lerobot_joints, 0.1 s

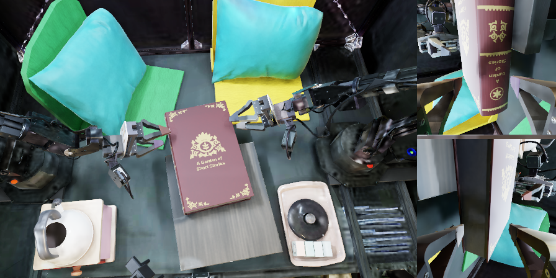R joints -32 -13 64 -61 -42 -57, 66 -119 132, -12 92 -38, -10 37 92, 60. L joints -2 -9 63 -23 -33 106, 33 83 132, 16 -91 -38, -4 38 -92, 60. Camera -255 -24 793, 39 -2 -92, -5 -100 0
{"right_j1.pos": -32.4, "right_j2.pos": -13.5, "right_j3.pos": 64.4, "right_j4.pos": -60.6, "right_j5.pos": -42.5, "right_j6.pos": -57.2, "right_grip.pos": 100, "left_j1.pos": -2.0, "left_j2.pos": -9.3, "left_j3.pos": 63.0, "left_j4.pos": -22.7, "left_j5.pos": -33.1, "left_j6.pos": 105.6, "left_grip.pos": 100}

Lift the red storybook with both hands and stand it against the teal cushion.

{"right_j1.pos": -33.3, "right_j2.pos": -10.8, "right_j3.pos": 65.0, "right_j4.pos": -60.5, "right_j5.pos": -44.3, "right_j6.pos": -57.6, "right_grip.pos": 100, "left_j1.pos": -2.8, "left_j2.pos": -8.2, "left_j3.pos": 62.8, "left_j4.pos": -23.8, "left_j5.pos": -34.2, "left_j6.pos": 105.7, "left_grip.pos": 100}
